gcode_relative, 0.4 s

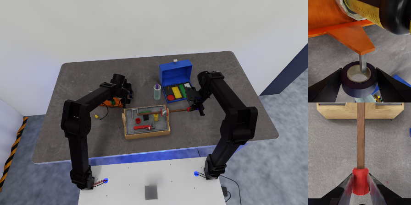R 313 -245 130, -1 32 -95, 100 4 0, 22. L 477 87 67, 43 -36 -83, 87 -10 49, 47. Camera -127 -16 881, 55 -4 -83, -8 -100 -1

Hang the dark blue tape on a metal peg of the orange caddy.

T1 G91 G1 X0.0 Y0.0 Z0.0 A0.0 B0.0 C0.0 S0.0
T2 G91 G1 X4.4 Y19.2 Z-2.8 A-0.9 B0.2 C-0.2 S2.8
